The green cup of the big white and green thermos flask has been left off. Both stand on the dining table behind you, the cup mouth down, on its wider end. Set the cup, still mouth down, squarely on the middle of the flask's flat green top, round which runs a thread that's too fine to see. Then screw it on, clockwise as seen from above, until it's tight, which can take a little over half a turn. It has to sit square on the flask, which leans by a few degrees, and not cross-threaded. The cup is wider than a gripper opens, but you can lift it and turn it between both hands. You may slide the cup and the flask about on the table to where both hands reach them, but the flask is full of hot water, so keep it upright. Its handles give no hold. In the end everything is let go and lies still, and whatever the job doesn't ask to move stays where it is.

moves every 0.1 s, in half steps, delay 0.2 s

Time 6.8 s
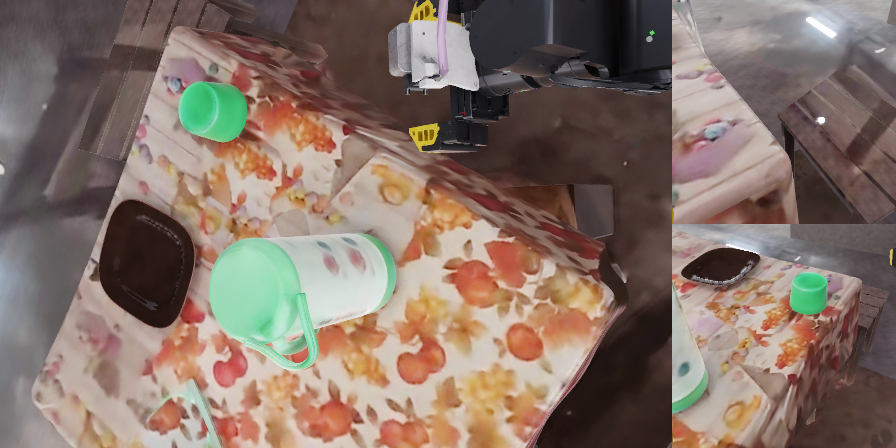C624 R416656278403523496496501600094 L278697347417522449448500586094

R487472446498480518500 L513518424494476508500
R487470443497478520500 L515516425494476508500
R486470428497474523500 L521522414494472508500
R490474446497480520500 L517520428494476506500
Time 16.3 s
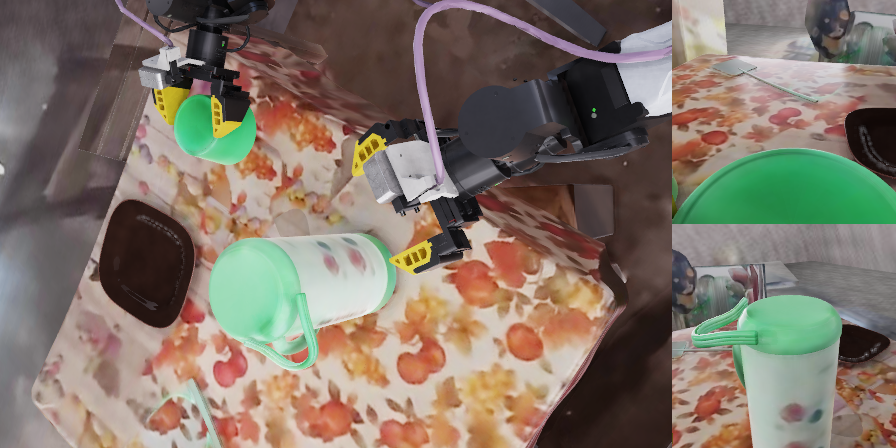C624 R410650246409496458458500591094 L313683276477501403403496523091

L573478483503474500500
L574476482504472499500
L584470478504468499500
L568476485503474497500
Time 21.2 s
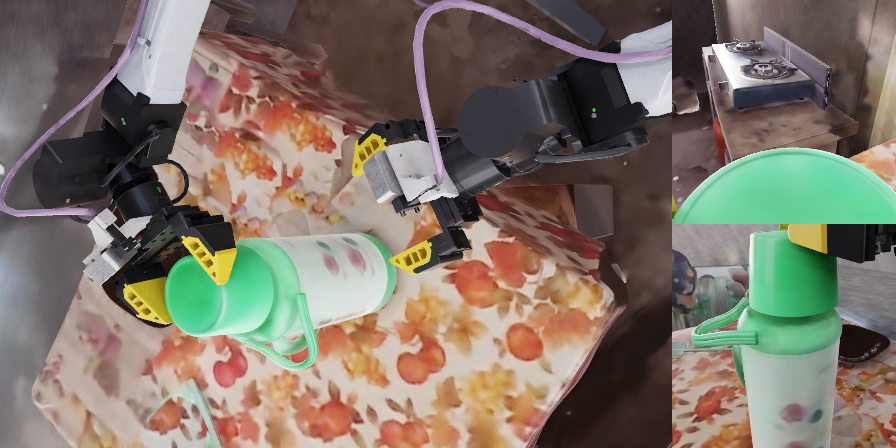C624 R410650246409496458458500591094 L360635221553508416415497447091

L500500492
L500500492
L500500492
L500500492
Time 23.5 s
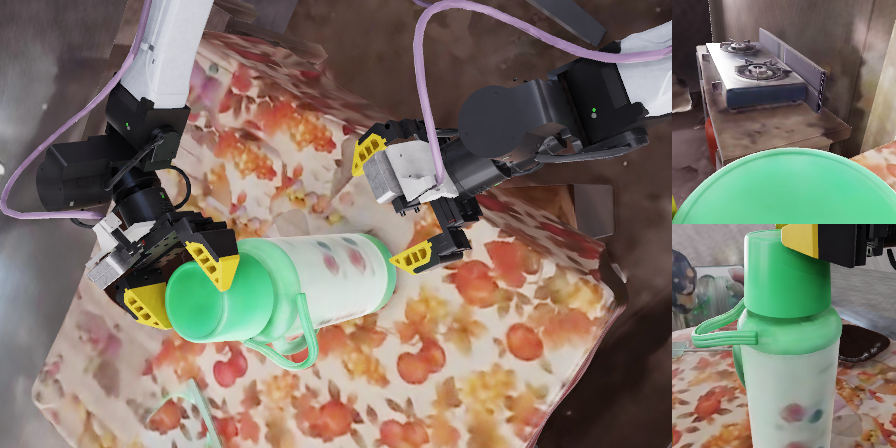C624 R410650246409496458458500591094 L360636220552507415415493448091

L497520500
L496520501
L496522501504500496500
L496522501506500497500
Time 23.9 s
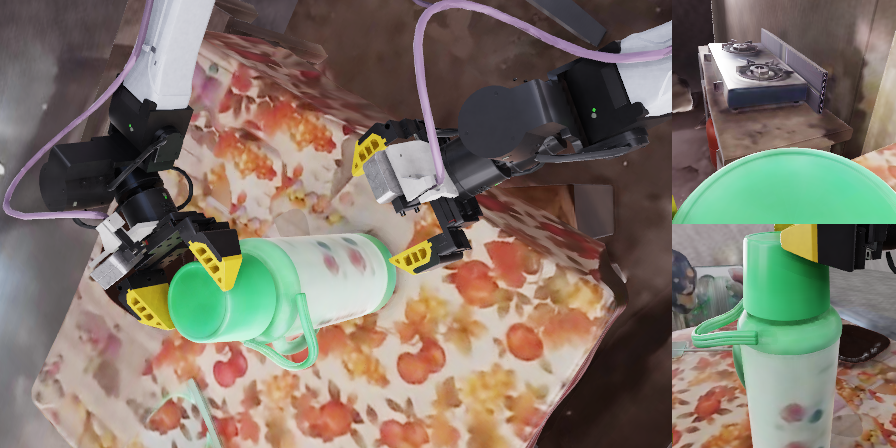C624 R410650246409496458458500591094 L361636219553507415416492447091

L496520501506502497500
L494518500506502497500
L497516500506502494500
L497510500504500496500
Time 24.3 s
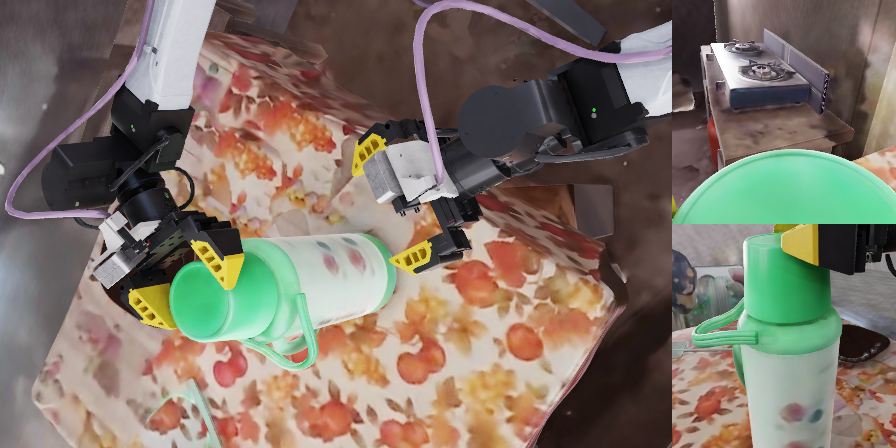C624 R410650246409496458458500591094 L361637220553507416416492446091

hold
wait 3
L500500500504500496514
L500498500
hold
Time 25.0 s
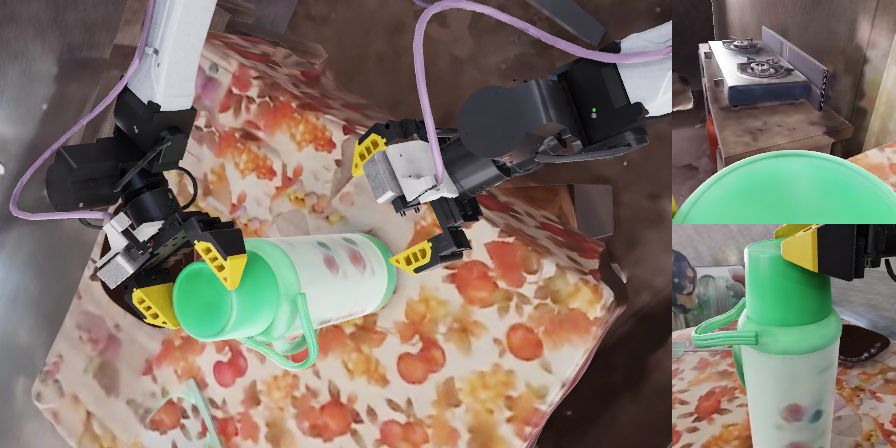C624 R410650246409496458458500591094 L361638219553507415416492447091

L500490500
L501484501
L504480502494498503500
L504480502494498503500
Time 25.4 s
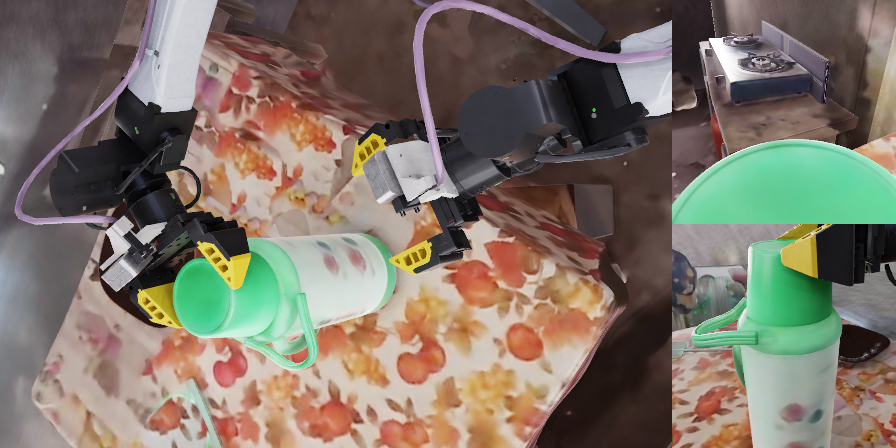C624 R410650246409496458458500591094 L360640219552509415415497447094

L503482500494498503500
L501482501494498503500
L501484501496498504500
L501490501496498504500
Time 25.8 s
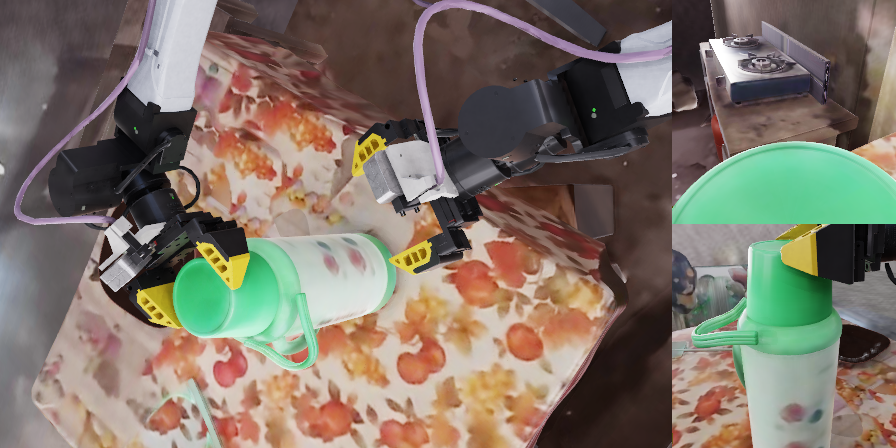C624 R410650246409496458458500591094 L360639219552509415415497447094

L501496501
hold
hold
hold
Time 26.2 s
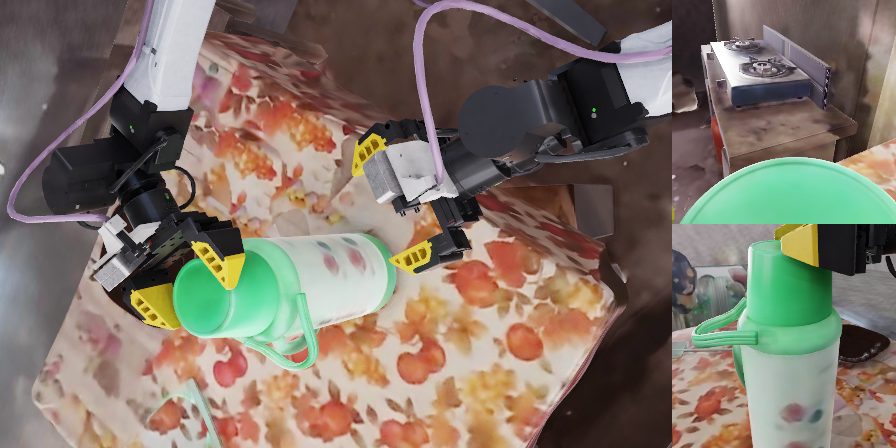C624 R410650246409496458458500591094 L361638220553508416416496446094

R499494501 L501490499
R496488504500498500500 L503476500
R491480505500496500500 L487464524500504500500
R489474505500494500500 L473458547501508499500
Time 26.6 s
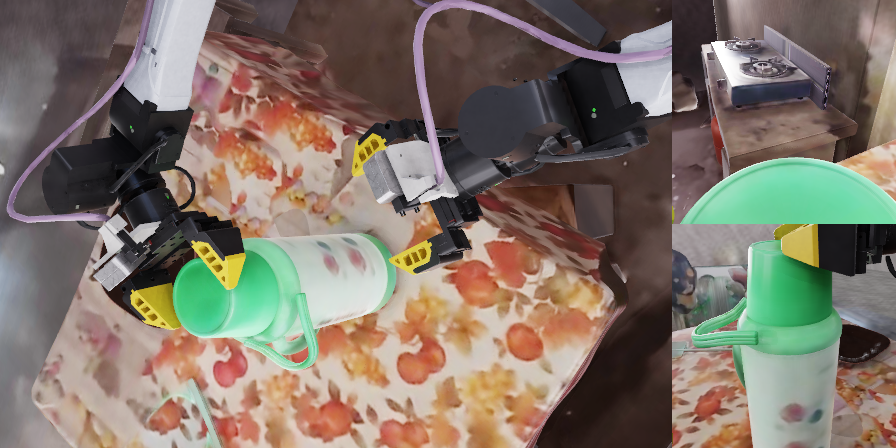C624 R410649246409496458458500591094 L361637219553508416416495446094

R487478507501492499500 L463460566503512497500
R484478507500490497500 L461458584501514499500
R483478505502488496500 L469456593499514501500
R482474504502486496500 L475468596499512501500
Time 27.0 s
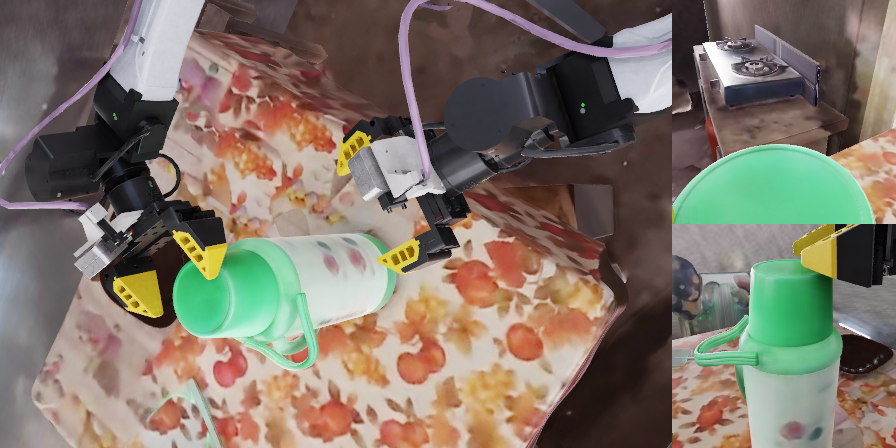C624 R408645246410494456456499590094 L354635224549509413413497450094

R489484503499488496500 L488486566501508499500
R484484501499486496500 L489500563503510497500
R479484501500484494500 L488510569504514496500
R469474505500482494500 L484510584503516494500
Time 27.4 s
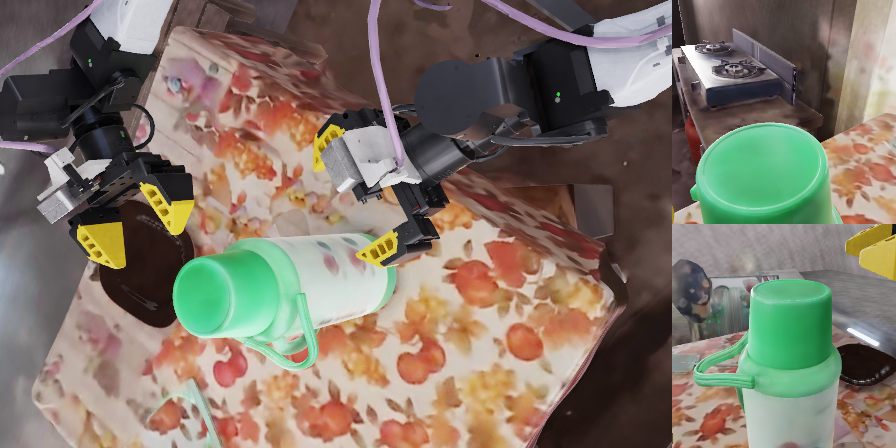C624 R405639247413493452452499588094 L347630237542508409410495458094

R482480504500486497500 L488496569500514500500
R479482501500480497500 L493492568499514501500
R470486498500474494500 L494500569499514501500
R455478502500472494500 L489510585501518499500
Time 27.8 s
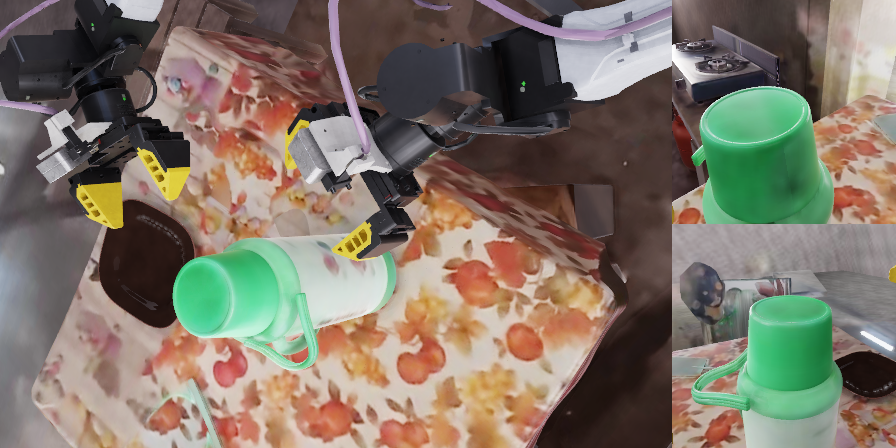C624 R401635248416493446446499584094 L342632247534509406406498466094

R470486501500478494500 L490502565500514500500
R476492495502474496500 L496500565499514501500
R472494494502470496500 L498508568500514500500
R455494499502468496500 L494516583501520499500
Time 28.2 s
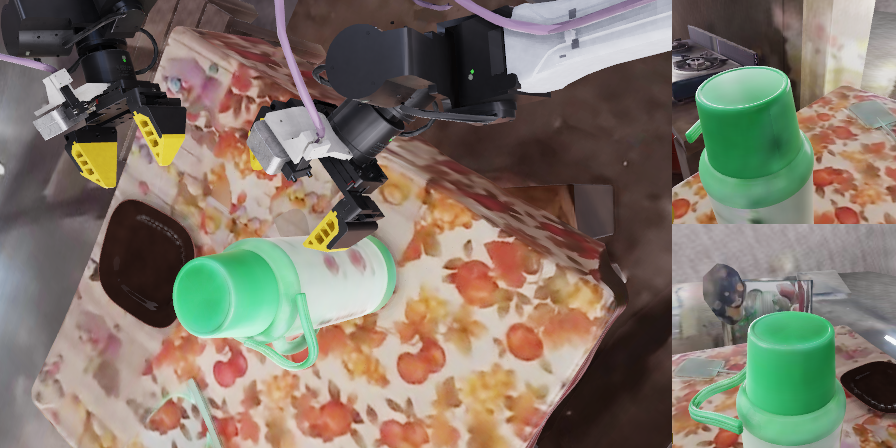C624 R394631249422493438438499578094 L338634258524509403403499475094

R467500501500476494500 L494504564500516500500
R475502494502476496500 L498506562501514499500
R476498489500472497500 L500512566501514499500
R461494491501470499500 L494522583503520494500
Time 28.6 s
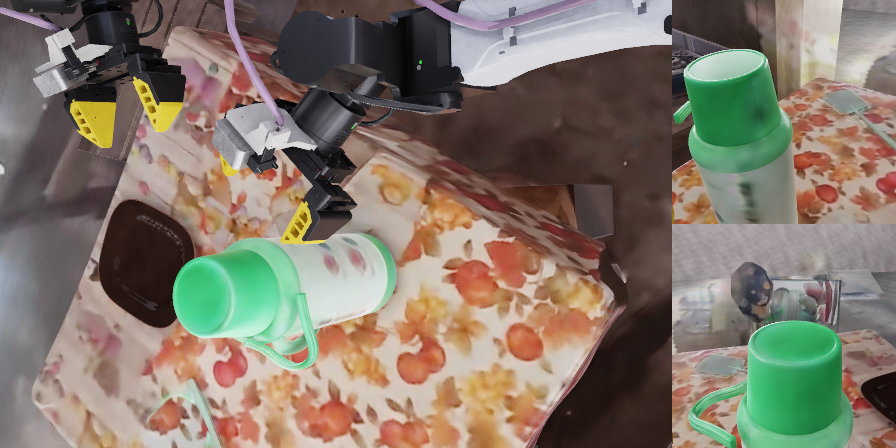C624 R388629248430494429429499570094 L335635269514509401401499486094

R470504498502478496500 L500516564502514496500
R473508492502478496500 L504516560502512496500
R473504487502474496500 L504518562502512496500
R462500483502472496500 L497526581503520494500
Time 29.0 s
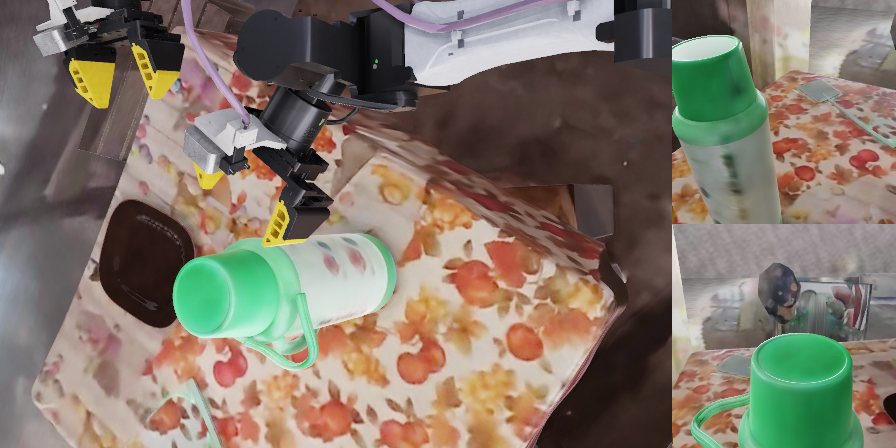C624 R382628246440494420420497561094 L331637280504510401400499496094

R471510489502478493500 L504518560502514496500
R475518485502478490500 L509520555502512496500
R474516481502476490500 L507522560500512494500
R462512475502472493500 L501526576500518494500
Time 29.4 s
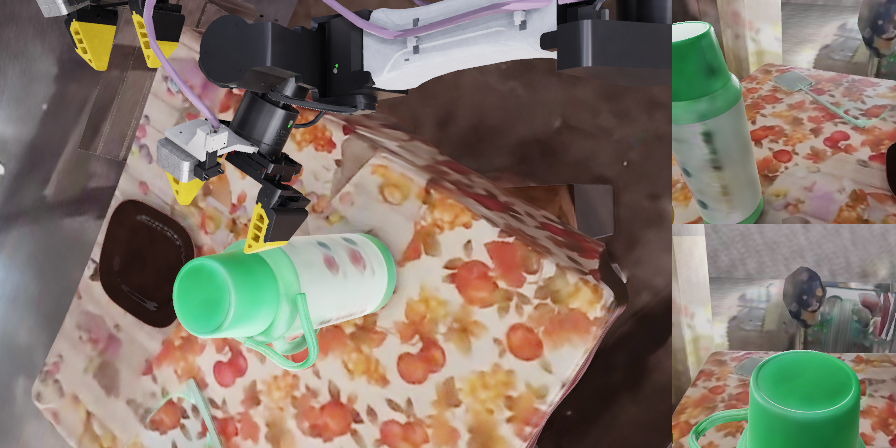C624 R377626243451494413413495549094 L328640292493511401400500507094

R472518482502480490500 L507520557500514494500
R471522472502476487500 L519512523500504494500
R473520463502472487500 L525506501499496496500
R467516457502470490500 L526502498499496496500
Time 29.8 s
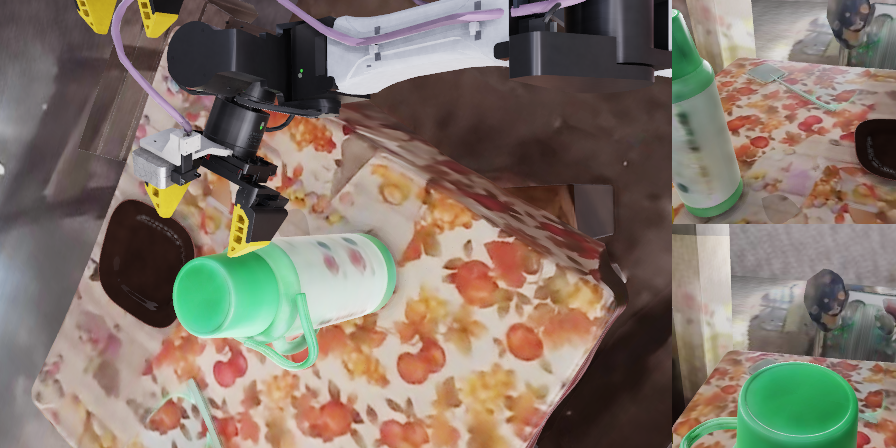C624 R371626241459494409409493541094 L325643302483512402402501518094

R473526463503472486500 L523500498
R480530470503476483500 L521498496
R482526476502480484500 L517498498
R486526480502484484500 L513500499
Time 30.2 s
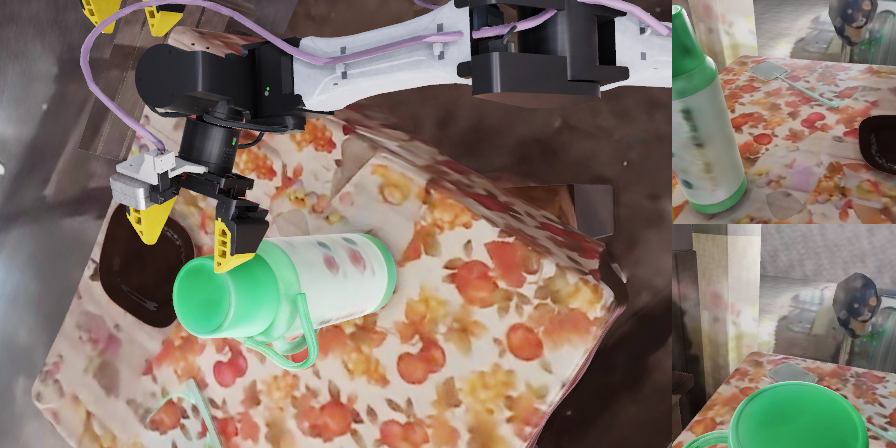C624 R366625235473494404404491527094 L326643302483512402401502517094

R486526480502486484500 L507502499
R486526483502488484500 L501504499
R483526483502490484500
R483528483502490484500
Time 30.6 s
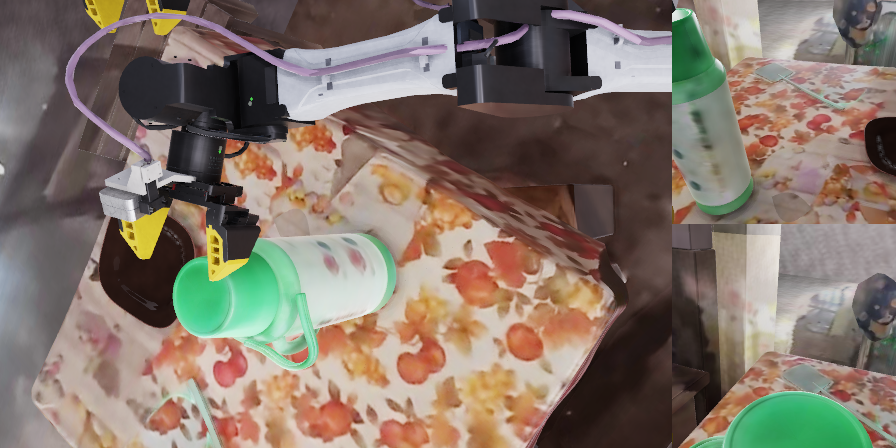C624 R364624232479495402403491521094 L328643302484512402401503516094

R486530488502492484500
R489530491502494484500
R492530497502496484500
R492526497500498486500
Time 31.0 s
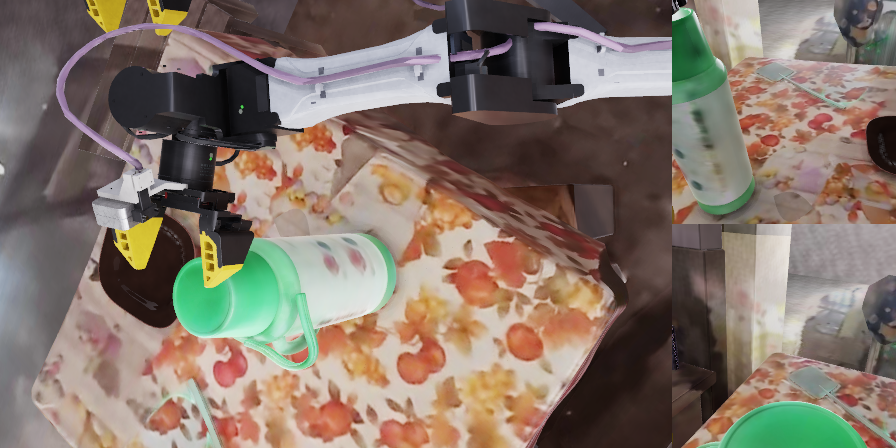C624 R363624230483495402402491517094 L328643302484512402401503516094

R492526497502498487500
R490526498502498487500
R492524497500498489500
R493520498500500492500
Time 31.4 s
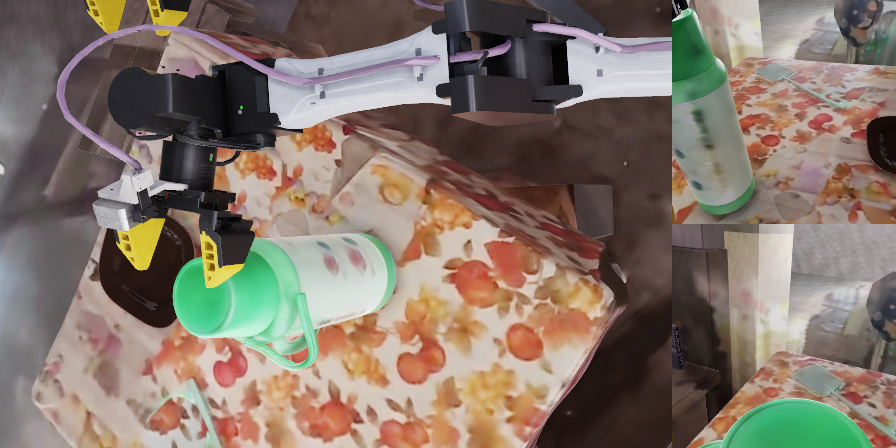C624 R363625230484496401402493516094 L328643302485512402401503516094

R497510500
R500506500
hold
hold
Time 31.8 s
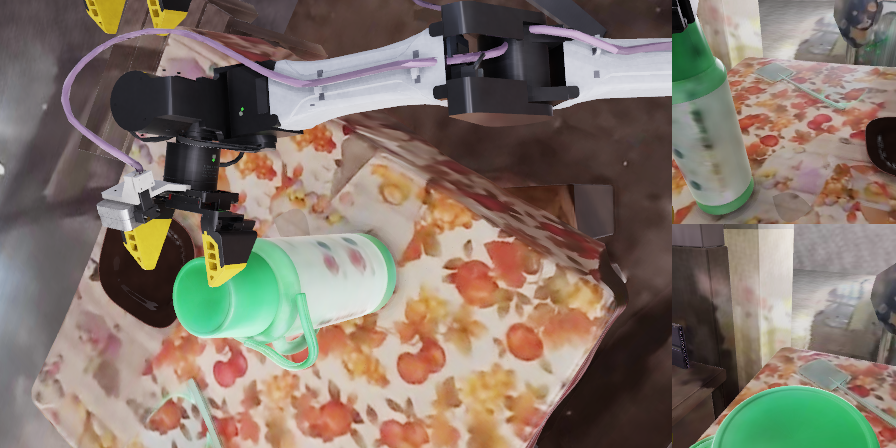C624 R362628230484497401401497516094 L328643302484512402401502516094

R503494500
R503490500
R503490500
R503490500
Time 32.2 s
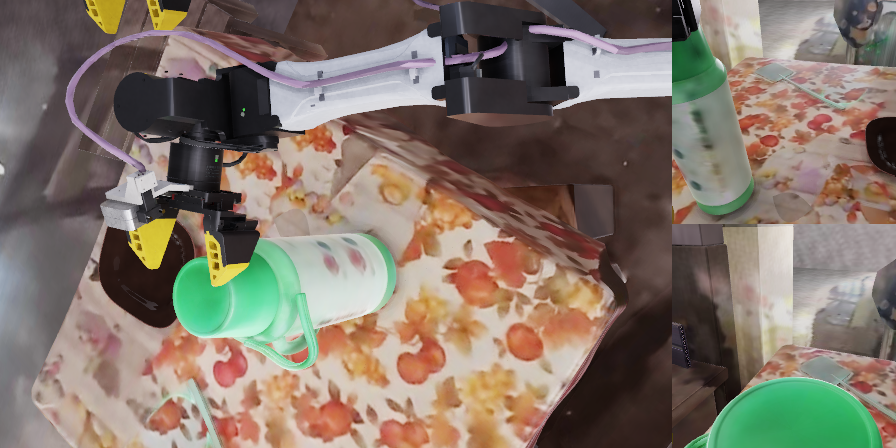C624 R362629230484497401401498516094 L328643302484512402401503516094

R503490500
R503490500
R499506487
R496520476
R494530470
R493524479
R490516484500504506500
R489510488501504507500
R488514487500504506500
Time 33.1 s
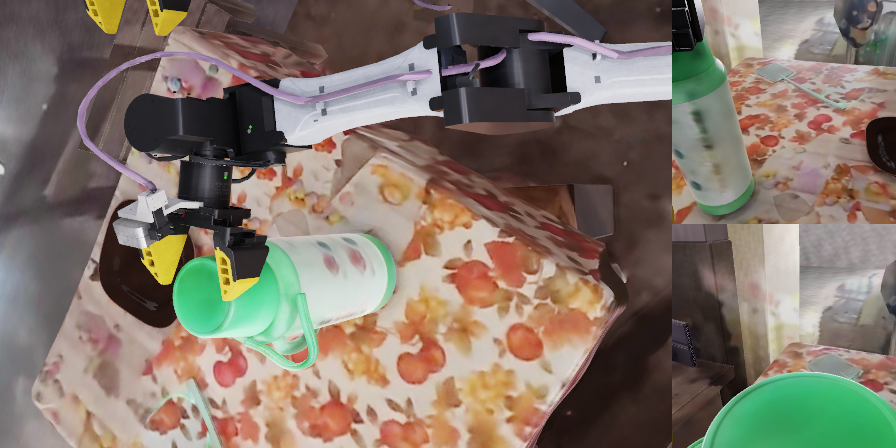C624 R362633225486497401401500514094 L328643302484512402401503516094

R488516484
R486516488
R485520490
R482522490
